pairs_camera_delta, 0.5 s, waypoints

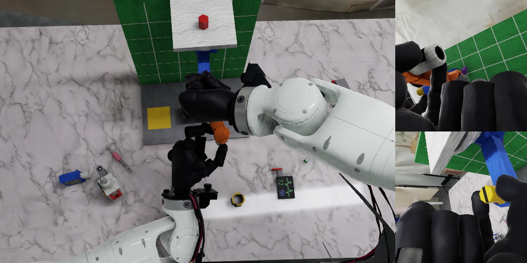R 11 -89 810, 3 -43 90, 100 0 -3, 14, tips -10 -142 194, 1 -155 181, -30 -137 94, -13 -136 82, 2 -128 80. L 47 16 884, 88 -43 -22, -37 -89 25, 21, tips -29 151 184, -20 170 179, -29 139 86, -18 136 76, 1 130 70. Camera 1124, 0 -29 -96

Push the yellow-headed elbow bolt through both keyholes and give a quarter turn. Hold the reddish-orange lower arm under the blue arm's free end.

R: position x=+5 y=+2 z=+2 rotation rx=-0.5 ry=-4.9 rz=-19.0 grip=-14 thumb thumb_x=+0 thumb_y=+0 thumb_z=+0 index index_x=+0 index_y=-1 index_z=+1 | L: position x=+7 y=-3 z=+1 rotation rx=-0.3 ry=-1.2 rz=-4.6 grip=-21 thumb thumb_x=+0 thumb_y=+0 thumb_z=+0 index index_x=+0 index_y=+0 index_z=+0
